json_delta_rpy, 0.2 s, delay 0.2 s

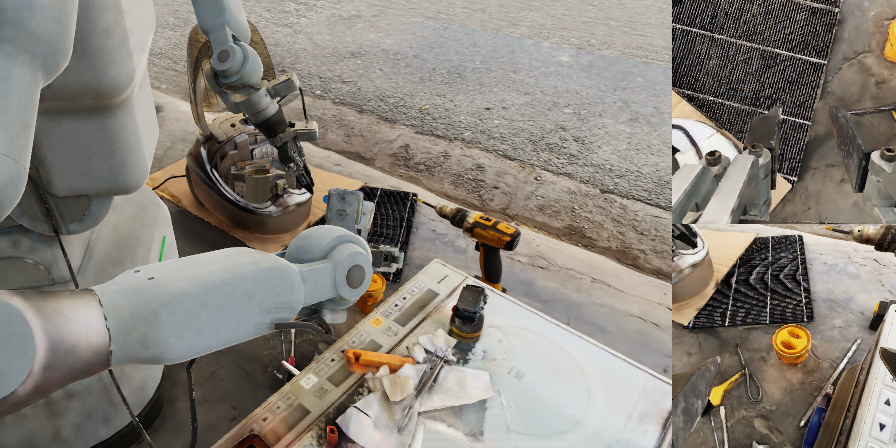R 382 -106 277, 31 77 -56, 92 -38 -1, 100. L 338 212 214, 45 -8 -89, -18 -98 0, 31. Camera 219 -792 828, 14 80 -58, 99 -17 1

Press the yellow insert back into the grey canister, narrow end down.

{"right": {"grip": 1.00}, "left": {"position": {"x": 14.1, "y": -25.8, "z": -3.4}, "rotation": {"roll": 0.3, "pitch": -0.2, "yaw": -5.1}, "grip": 0.25}}
